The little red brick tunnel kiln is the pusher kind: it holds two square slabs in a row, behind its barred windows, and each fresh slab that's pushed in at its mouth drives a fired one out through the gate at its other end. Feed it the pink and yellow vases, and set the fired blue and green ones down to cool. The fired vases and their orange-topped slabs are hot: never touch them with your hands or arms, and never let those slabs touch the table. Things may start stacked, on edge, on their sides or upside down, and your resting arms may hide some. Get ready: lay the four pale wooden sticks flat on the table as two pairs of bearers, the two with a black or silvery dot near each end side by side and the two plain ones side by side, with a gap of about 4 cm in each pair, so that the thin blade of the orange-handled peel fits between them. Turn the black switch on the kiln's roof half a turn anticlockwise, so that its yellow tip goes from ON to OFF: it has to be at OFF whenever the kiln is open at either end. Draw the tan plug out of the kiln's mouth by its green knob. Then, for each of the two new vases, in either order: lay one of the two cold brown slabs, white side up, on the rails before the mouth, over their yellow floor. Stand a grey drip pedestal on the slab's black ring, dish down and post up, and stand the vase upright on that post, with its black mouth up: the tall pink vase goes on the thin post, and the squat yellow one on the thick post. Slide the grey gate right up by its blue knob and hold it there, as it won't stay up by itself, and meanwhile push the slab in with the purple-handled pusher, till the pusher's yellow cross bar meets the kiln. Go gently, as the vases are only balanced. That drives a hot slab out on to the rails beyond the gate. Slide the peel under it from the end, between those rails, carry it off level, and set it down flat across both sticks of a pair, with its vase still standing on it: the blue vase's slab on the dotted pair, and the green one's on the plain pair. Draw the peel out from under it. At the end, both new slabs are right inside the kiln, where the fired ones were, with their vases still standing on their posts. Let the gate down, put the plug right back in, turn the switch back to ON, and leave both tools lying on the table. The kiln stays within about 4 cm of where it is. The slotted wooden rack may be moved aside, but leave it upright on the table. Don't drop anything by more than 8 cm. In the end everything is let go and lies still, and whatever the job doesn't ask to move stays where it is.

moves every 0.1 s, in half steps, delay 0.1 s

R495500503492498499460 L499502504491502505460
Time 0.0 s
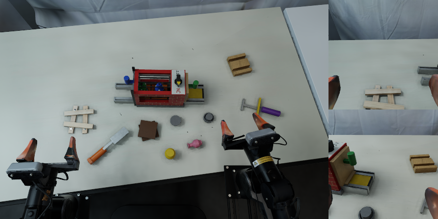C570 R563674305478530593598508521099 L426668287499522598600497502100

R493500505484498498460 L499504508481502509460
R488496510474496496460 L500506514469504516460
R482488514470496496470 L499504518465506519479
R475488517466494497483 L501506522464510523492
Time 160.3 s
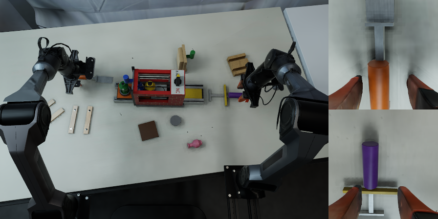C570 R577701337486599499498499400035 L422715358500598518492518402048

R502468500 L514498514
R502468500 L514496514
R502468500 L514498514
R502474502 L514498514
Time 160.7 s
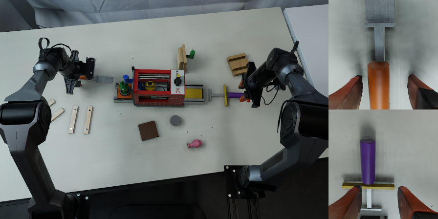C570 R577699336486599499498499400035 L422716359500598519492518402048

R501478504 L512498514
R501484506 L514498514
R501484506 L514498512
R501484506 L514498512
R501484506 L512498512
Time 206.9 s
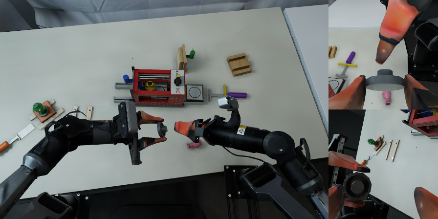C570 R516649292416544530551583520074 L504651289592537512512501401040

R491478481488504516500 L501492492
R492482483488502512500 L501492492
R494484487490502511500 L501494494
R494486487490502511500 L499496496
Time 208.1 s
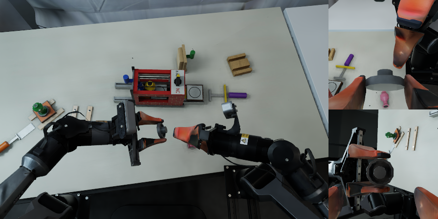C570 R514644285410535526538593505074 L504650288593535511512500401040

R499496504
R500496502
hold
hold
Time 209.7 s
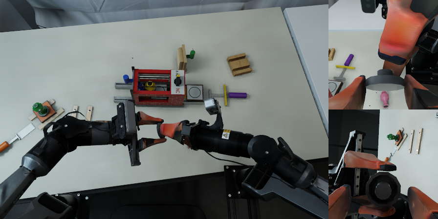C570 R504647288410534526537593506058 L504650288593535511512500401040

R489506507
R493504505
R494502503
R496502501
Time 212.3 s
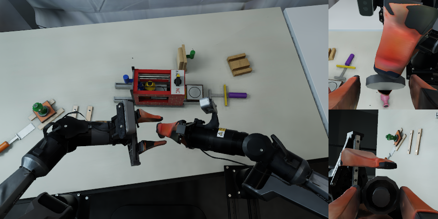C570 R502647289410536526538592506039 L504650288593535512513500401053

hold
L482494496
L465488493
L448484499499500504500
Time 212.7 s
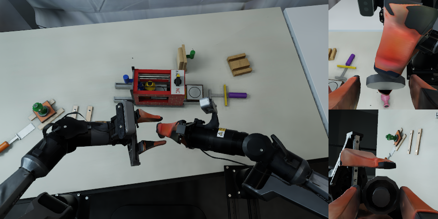C570 R502647289410536526538592506039 L503649288593535513513501401053

L438486507497500506500
L438496526494498511500
L440500542496496514500
R514506502508502497490 L445508559496494516500
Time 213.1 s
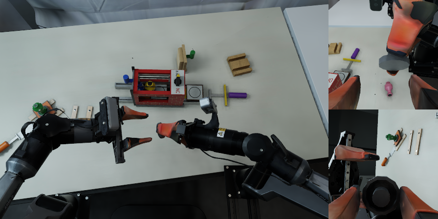C570 R502647289410536526538592506039 L493648290591538514515500401053

R528512504517502494490 L452520570496492518500
R530516504517502492490 L464520557494494515500
R537524507524500487490 L463522559494494515500
R544528514529502484490 L461526565494492515500
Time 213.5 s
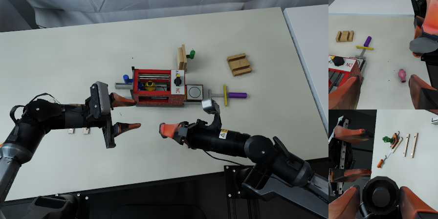C570 R505649290412537529541590512039 L486650300587546517519501402053

R541528512527500484490 L466522558494494513500
R541532512527500482490 L463526561494492513500
R542534514527500478490 L461530565496490516500
R537532511523500481490 L463528559496492514500
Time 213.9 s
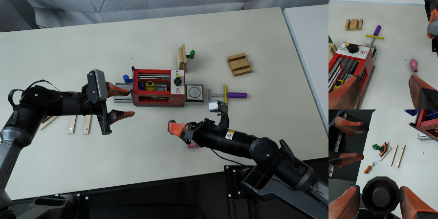C570 R511653293415539536549583524039 L481654310583552519523500403053

R538536515523500477490 L461532565496490516500
R540540520524500473490 L458536571496490518500
R536534517519500476490 L463530561496490516500
R536538519518498472490 L461534563496490516500
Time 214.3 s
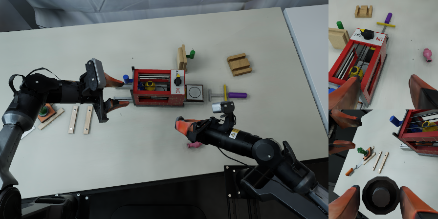C570 R517658297421545542560573535039 L476660319578559521526500404053

R537542523519498468490 L456538569496488516500
R531538521516498472490 L461534561496490514500
R533544527513496467490 L461538563496490514500
R536554533509494463490 L463542565498490514500
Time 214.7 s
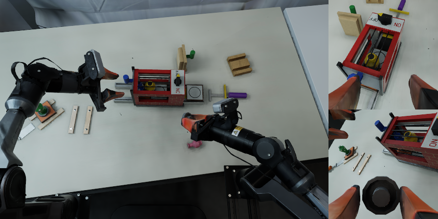C570 R522662301428550548569558543039 L471665328573565523530500405053

R529544526506496471490 L468534552498490512500
R526542530504492468490 L477538549498492512500
R529546540503490462490 L487544551499492510500
R531554551500484458490 L490534539499494508500
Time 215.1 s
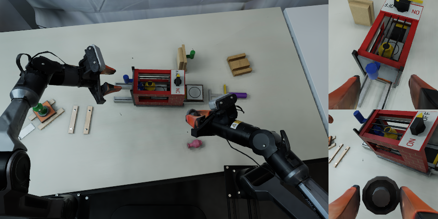C570 R527669307437561548577543547039 L468672336568569525534500406053

R531556555498480455490 L492520525499496506500
R526556556498476457490 L496506512
R524554556496472459490 L497500508
R522556558495470461490 L497500506
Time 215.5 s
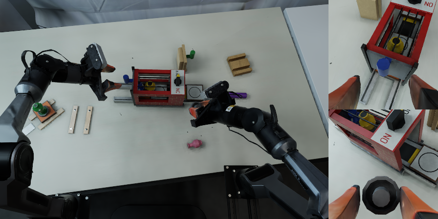C570 R531679317449576541580524555039 L467675339566571526536501407053

R520556559495468465490 L497502506
R518556561495466467490 L497502504
R515556563494464469490
R511536540497474479490
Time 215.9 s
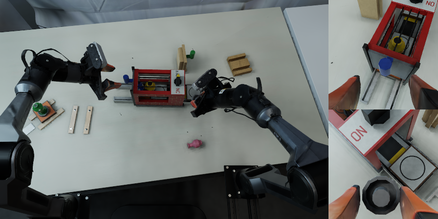C570 R534688327459586530572510569039 L466675340565571526536501407053

R509534538499476482490
R507532535498478484490
R507532539498478486490
R507522525497484490490
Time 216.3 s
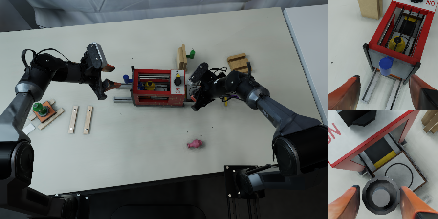C570 R534695335464590524562503579039 L466675340565571526536501407053

R504522517497488494490
R502522512499492494490
R502522512499492496490
R503518510499494496490
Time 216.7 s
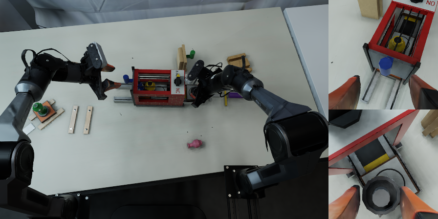C570 R534699339467592521556501583039 L466675340565571526536501407053

R503514510
R503512510500498498490
R502512512500496498490
R500512514502496498490
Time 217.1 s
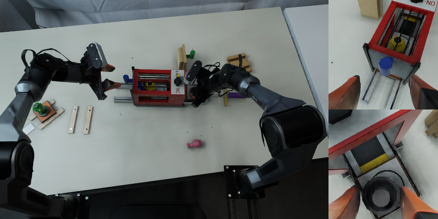C570 R534702340468593520553501585039 L466675340565571526536501407053

R503508510
R503504506
R501500504
hold
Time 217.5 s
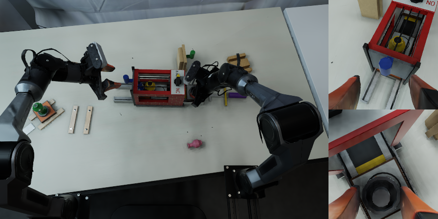C570 R534703341468593519550499586039 L466675340565571526536501407053

hold
hold
hold
hold
hold
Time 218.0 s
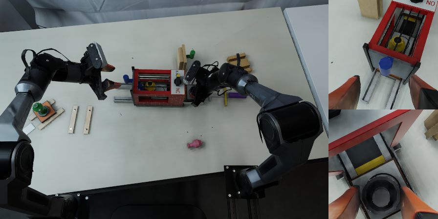C570 R534703341468593520551499586039 L466675340565571526536501407053

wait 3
R500506500
R500512502
R502518502
R502518500
R502518498
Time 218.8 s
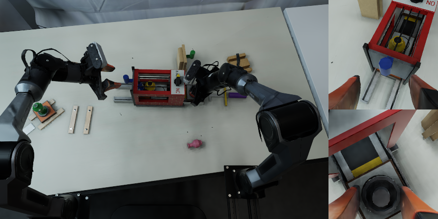C570 R534704343468592521552499585039 L466675340565571526536501407053

R503520494
R503518494
R503514492
R501512490
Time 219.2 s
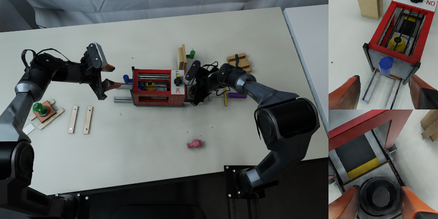C570 R534706343467592521552499585039 L466675340565571526536501407053

R501510490
R501510490
R501508492
R501504494
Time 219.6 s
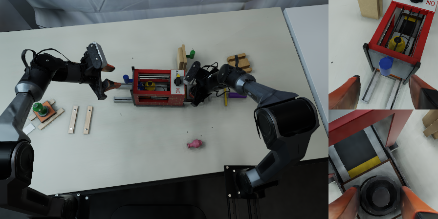C570 R534707343468592521552499585039 L466675340565571526536501407053

R501502496
R501502496
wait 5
R500502498498498500518
R500502498498498500518
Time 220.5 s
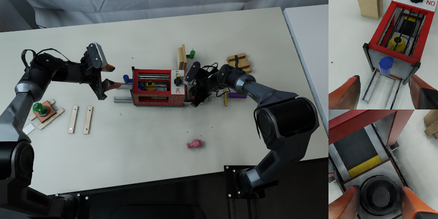C570 R534707343468592521552499586041 L466675340565571526536501407053

R500500498498500500512
hold
R499496504
R499496504
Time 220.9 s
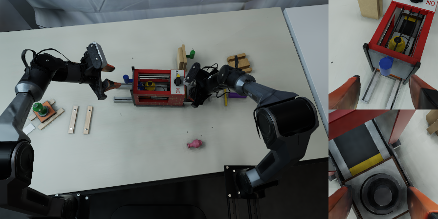C570 R535707342468593520551499586056 L466675340565571526536501407053

R499496504
R506474499
R513450492
R512440473501492492500
R506440458501482482500
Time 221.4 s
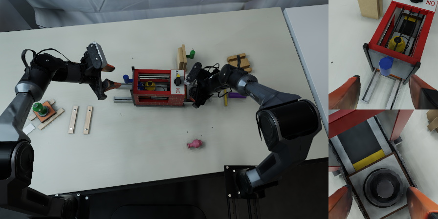C570 R536704340469593519551500586056 L466675340565571526536501407053

R498458443500476474500
R491474434498472469500
R491484434497472467500
R492490430497472465500
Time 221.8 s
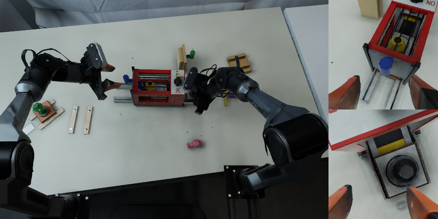C570 R536698332480597514538495592056 L466675340565571526536501407053

R494496428497472465500
R494498426497472465500
R496500427495472465500
R496502427495472465500
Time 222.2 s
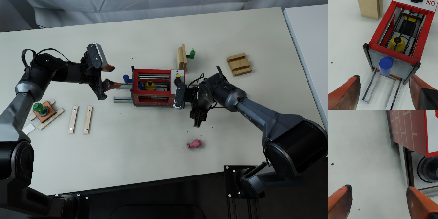C570 R534698320497600509521492597056 L466675340565571526536501407053

R496504429497472465500
R496508429497472465500
R498510429497472465500
R500514429495474465500
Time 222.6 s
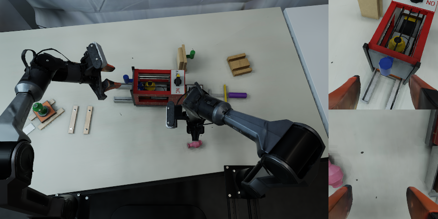C570 R532699309515599508502491600056 L466675340565571526536501407053

R503512450496482473500
R504514456495484475500
R502512460497486477500
R502512460497484479500
